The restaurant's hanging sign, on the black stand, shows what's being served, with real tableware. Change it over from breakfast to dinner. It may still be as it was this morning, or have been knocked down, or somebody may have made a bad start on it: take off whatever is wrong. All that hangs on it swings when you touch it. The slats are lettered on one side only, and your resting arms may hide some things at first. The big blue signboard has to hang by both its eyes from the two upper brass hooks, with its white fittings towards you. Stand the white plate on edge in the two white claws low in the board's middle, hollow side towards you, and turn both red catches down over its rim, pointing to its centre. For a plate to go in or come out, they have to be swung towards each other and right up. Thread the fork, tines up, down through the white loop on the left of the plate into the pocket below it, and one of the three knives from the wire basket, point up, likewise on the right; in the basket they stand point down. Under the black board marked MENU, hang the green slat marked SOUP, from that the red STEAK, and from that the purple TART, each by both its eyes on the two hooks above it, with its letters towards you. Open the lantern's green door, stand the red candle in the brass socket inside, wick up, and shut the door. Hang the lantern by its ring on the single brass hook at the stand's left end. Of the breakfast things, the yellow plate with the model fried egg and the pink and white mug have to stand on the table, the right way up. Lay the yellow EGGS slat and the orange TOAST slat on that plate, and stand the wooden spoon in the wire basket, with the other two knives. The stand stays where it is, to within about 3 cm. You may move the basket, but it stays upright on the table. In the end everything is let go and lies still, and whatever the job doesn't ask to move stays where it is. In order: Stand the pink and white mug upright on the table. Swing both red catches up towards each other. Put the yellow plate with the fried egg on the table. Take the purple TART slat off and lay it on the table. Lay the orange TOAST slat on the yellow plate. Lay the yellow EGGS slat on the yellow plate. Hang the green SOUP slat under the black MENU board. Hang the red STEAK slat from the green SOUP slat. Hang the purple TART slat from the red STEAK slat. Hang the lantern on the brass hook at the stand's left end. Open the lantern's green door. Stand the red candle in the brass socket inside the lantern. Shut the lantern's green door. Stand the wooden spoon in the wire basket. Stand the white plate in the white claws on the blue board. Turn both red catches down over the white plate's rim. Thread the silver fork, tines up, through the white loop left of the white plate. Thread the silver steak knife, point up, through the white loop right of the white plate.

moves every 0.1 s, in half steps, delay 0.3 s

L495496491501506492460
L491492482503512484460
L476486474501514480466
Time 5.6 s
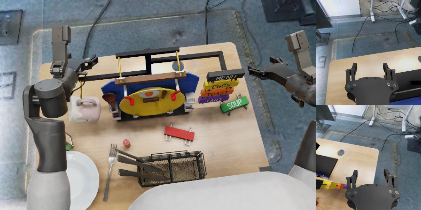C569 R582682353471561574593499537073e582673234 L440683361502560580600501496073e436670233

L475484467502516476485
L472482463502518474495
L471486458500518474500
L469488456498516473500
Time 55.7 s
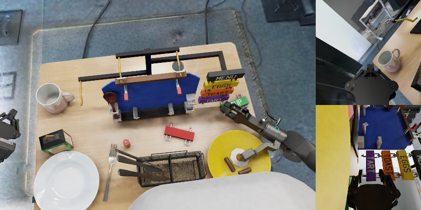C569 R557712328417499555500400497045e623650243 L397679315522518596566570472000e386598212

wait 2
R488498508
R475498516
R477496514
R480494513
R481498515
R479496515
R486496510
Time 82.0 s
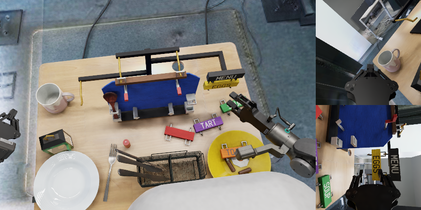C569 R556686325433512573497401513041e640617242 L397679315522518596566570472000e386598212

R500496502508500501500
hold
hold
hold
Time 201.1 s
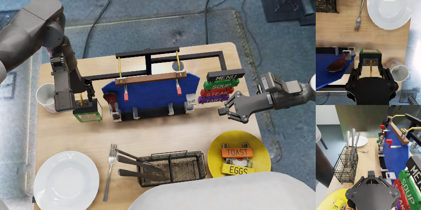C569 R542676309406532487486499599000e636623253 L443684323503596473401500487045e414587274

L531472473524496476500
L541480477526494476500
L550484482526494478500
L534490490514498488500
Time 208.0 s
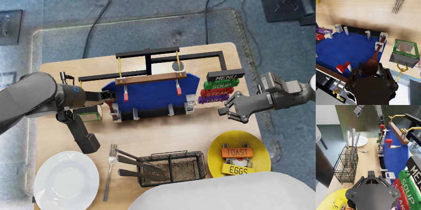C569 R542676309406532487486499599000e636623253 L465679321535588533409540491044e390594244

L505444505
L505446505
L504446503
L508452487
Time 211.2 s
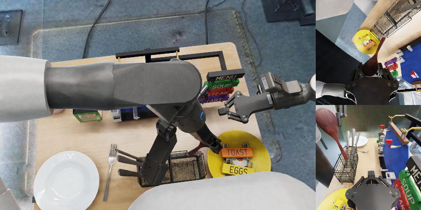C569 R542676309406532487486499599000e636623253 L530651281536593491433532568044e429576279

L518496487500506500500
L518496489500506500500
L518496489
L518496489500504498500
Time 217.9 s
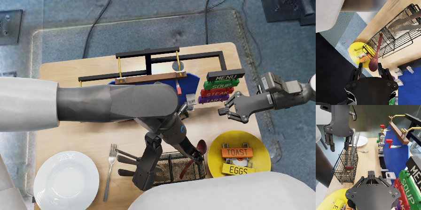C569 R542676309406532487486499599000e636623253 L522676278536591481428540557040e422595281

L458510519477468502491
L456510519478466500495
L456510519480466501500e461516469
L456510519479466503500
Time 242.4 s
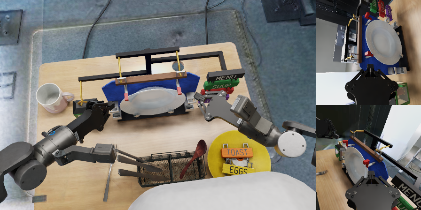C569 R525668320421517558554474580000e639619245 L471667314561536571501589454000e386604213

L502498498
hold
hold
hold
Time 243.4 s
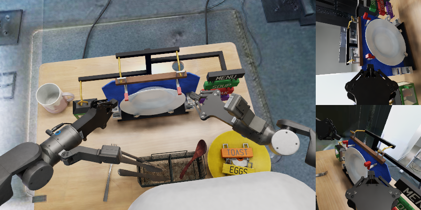C569 R521669322421518558553474581000e638623246 L473668317560534572498591458000e385606217

R487496504 L513496504
R483496503 L517492505
R476490500 L526488504
R472486497 L532486503
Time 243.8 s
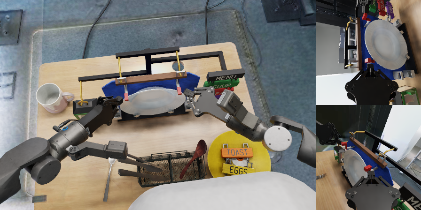C569 R518669324421517558553474580000e636628248 L476670319560535572498591458000e386608222

R470490497 L534490502
R470496497 L534496502
R472508497 L532506501
R474516498 L530514501
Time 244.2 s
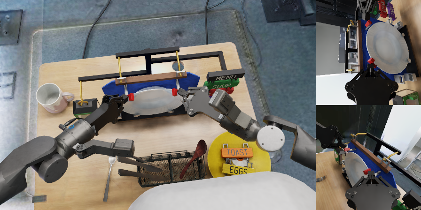C569 R513668324421518559554474580000e634632249 L481669320559535572498591458000e386609225

R482526501 L522522502
R487528502 L518528501
R494530501 L508530499
R498530502 L502530498
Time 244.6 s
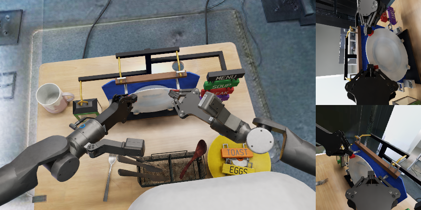C569 R507670323420517558553474580000e630637251 L487671321560534572498591459000e387613231

R504524503 L496522499
R506518503 L496516499
R506512501 L496508499
R504508501 L496504499
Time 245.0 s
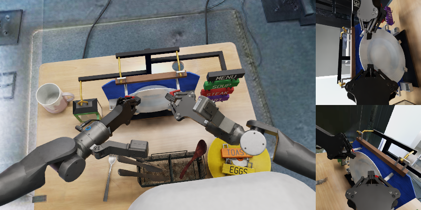C569 R506675323421517558554474580000e628640251 L488676321560534572498591458000e388615234

R502504500
R502504502
R500502500 L500500500
R498500498 L502498498
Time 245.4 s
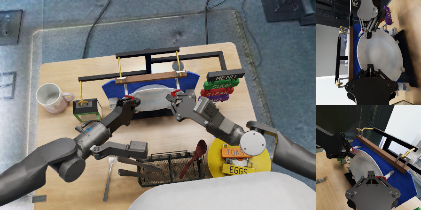C569 R506676323421517558554474580000e628641251 L488677320560534572498591458000e388615234

R498496487 L506496489
R497494481 L509494481
R499498484 L509496481
R500500486 L507496485
R502500488 L504498487
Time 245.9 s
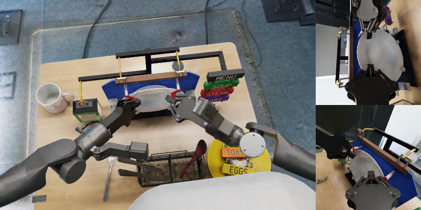C569 R506675321421517559554474580000e628641250 L488676319560534572498591458000e388615234

R502502488 L502498486
R504502489 L502498486
R504500487 L504498487
R502500490 L504498490
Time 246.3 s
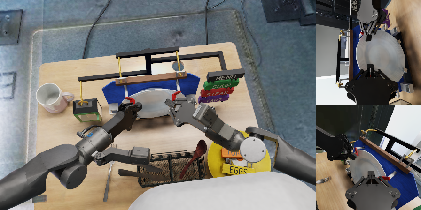C569 R506675318421517558554474580000e629640249 L489676316560534572498591458000e388615233

R501500496e500504490 L503498494
hold
hold
hold
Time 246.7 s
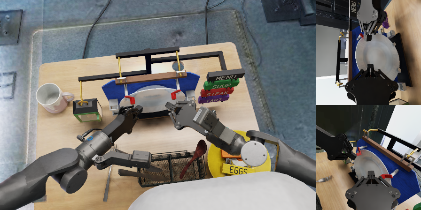C569 R506675316421517558553474580000e630639249 L489676314560535572498591458000e388615232

hold
hold
hold
hold
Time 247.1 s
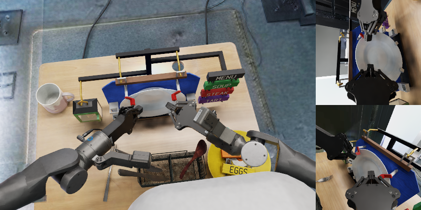C569 R506675316421517559554474580000e630640248 L490676314560534572498591458000e388615232

hold
hold
hold
hold
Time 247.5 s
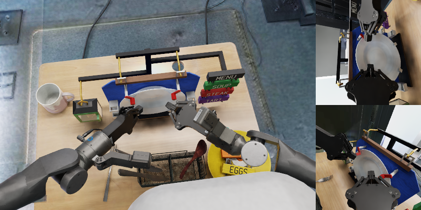C569 R506675316421517558554474580000e630640248 L490676314560534572498591458000e388615232

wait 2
R514496490 L501502494499508506520
R528494480 L504502489496516510520
R532496479 L502504486496522513515
R528496480 L501508484495526517500
R516498491 L488516486494524521500
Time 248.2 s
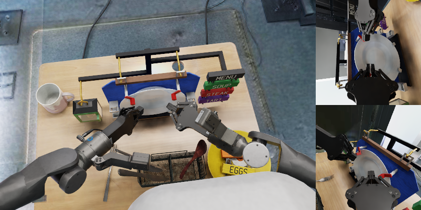C569 R508674314420517558553474580000e631638247 L490677312563538568492590457017e387613231

R506500499 L482520487494524523500
L478528486492526523500
L474530487494526523500
L468532486494524525500
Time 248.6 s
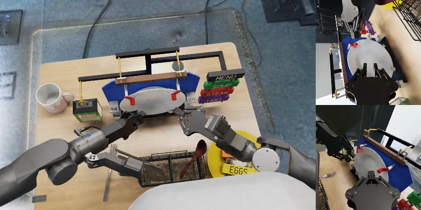C569 R512674312421517558553474581000e634633245 L490681307569551552471585455019e387610230

L468534484492522525500
L470534485492524525500
L470534483492524525500
L469534482494524525500
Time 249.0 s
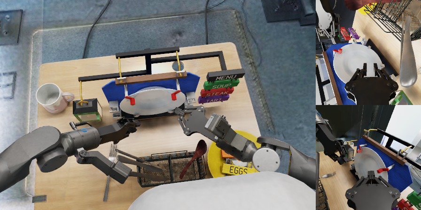C569 R512674312421517558553474580000e634633245 L485688302567564537451576457019e387609230

L467536480494524525500
L469538480492524525500
L469538482492524525500
L469538482492526525500
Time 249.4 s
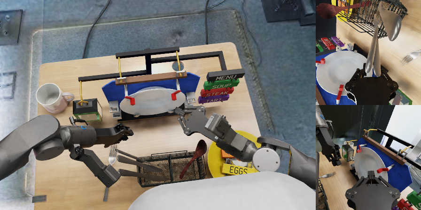C569 R512674312421517558553474580000e634633245 L479696297559578521431562463019e387608234

L469538480492526525500
L471536479492524525500e513512531
L472534477492524525500e513514531
L474532473492526523500
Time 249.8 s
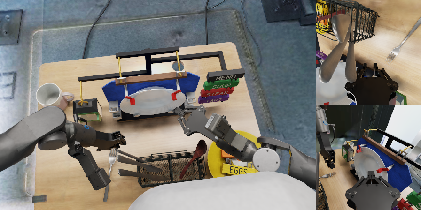C569 R512674312421517558553474580000e634633245 L472704292546589505415546474019e389609240

L474530473494526523500
L485518483496516513500
L488514486496514511500
L482518485495516515500
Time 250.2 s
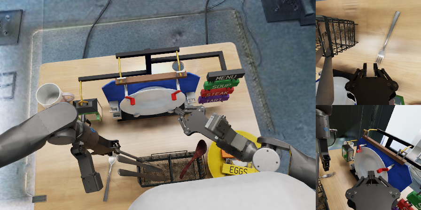C569 R512674312421517558553474580000e634633245 L466711286529595493405528489019e392611247

L485516483496516513500
L486512487496512511500
L488510490496510510500
L491508492499510508500
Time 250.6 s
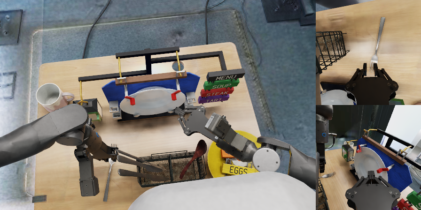C569 R512674312421517558553474580000e634633245 L463715282518597487402518499019e394612251

L493508495499508506500
L496504497499506504500
L494504497499504504500
L491506494497506506500
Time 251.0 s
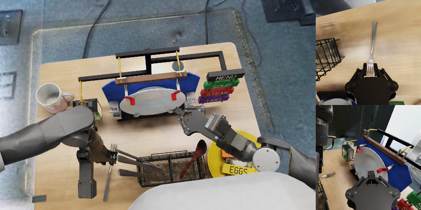C569 R512674312421517558553474580000e634633245 L461717280511598484401512506019e395612254

L491508492497508506500
L496504497
hold
hold
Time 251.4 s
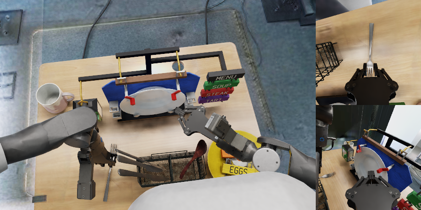C569 R512674312421517558553474580000e634633245 L460718279508598482401509510019e396613255

hold
L498516498
L501530494
L501522492
L501520494
L503522496
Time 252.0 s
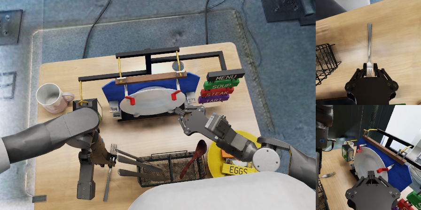C569 R512674312421517558553474580000e634633245 L459720278506598482401508511019e397613256

L503522494
L501514496
L500512498
L500514498
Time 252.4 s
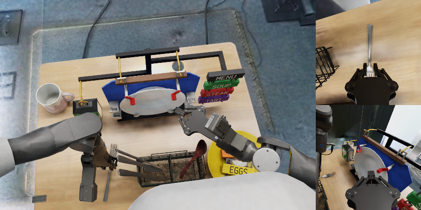C569 R512674312421517558553474580000e634633245 L460725277506598482401508511019e398616257

L503516496
L503516496
L501512496
L500506498500502500480
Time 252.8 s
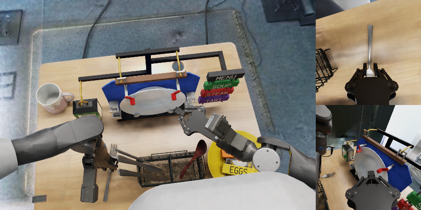C569 R512674312421517558553474580000e634633245 L460727277506598482401508511019e398617257

L500502500500502500480
L500500500500500500489
L500500500500500500489
L500500500500500500489
